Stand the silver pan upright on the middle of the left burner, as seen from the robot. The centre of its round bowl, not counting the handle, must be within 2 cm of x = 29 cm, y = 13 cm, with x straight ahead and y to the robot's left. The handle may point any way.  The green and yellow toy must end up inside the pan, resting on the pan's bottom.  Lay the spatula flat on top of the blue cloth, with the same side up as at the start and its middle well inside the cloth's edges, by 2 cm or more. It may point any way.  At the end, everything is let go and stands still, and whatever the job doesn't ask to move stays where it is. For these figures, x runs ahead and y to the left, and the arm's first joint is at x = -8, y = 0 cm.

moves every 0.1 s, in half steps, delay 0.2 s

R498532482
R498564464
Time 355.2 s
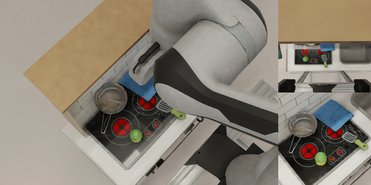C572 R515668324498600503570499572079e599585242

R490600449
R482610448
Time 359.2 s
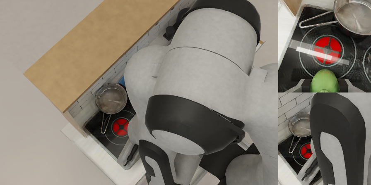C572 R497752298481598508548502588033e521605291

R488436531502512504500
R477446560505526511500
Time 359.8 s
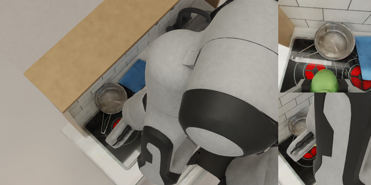C572 R490740311474595516563504578033e530596290

R460498548
R467498543
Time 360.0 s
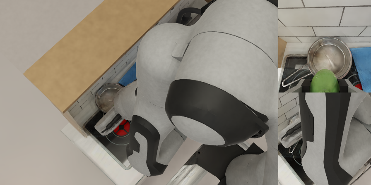C572 R484741318472594519568505573033e528599292

R485502523
R495504506
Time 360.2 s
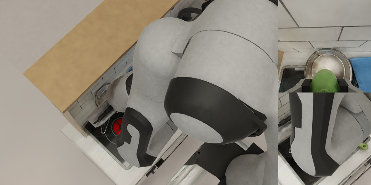C572 R480741323472594519569505572033e528600293

R502502496
hold
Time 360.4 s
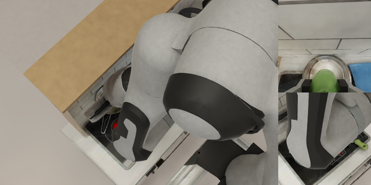C572 R479741325472594519569505572033e528600294

hold
hold
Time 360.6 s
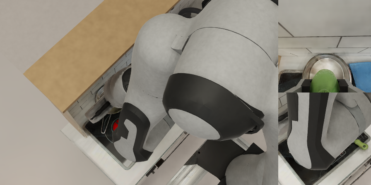C572 R479741325472594519569505573033e528600294

R498522500
R500546500
R498554502
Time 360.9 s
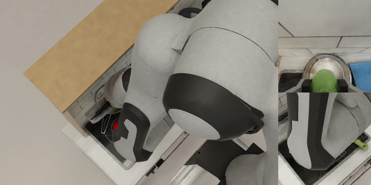C572 R479741325472594519568505573033e527601294

R498544504
R498516504
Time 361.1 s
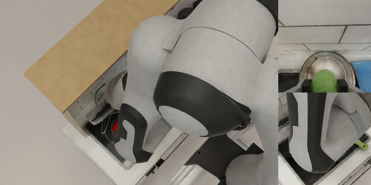C572 R479747324473594519568505573033e524604296

R498506500
R500502500502500500514
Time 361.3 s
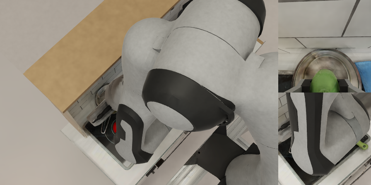C572 R479750325473594519568505573033e522608298

R500504500502500500514
R500504500502500500511
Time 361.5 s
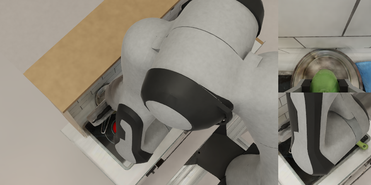C572 R479751325472594519568505573034e521609299

hold
hold
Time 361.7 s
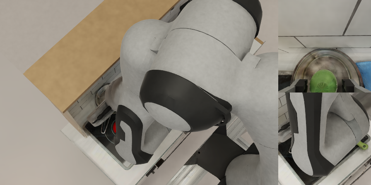C572 R479751325472594520568505573046e521609298

hold
hold
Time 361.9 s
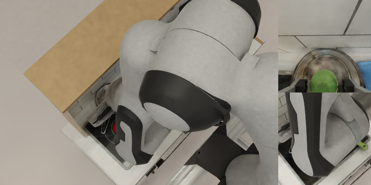C572 R479751325472594520568505573046e521609298

R502464502
R504430502
R526428517498506498495
R549458532496512496495
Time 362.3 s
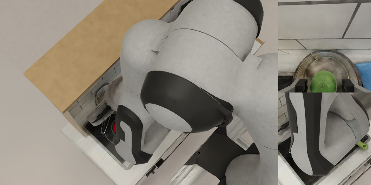C572 R479747325472594521568505573046e523606297

R552506538488532497493
R541522531480550500493
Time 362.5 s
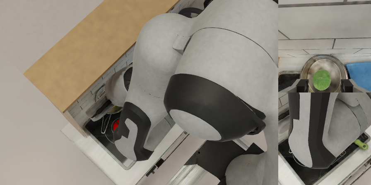C572 R482740327473594521571505571040e529599294

R513516510484532500493
R500504502496506500493
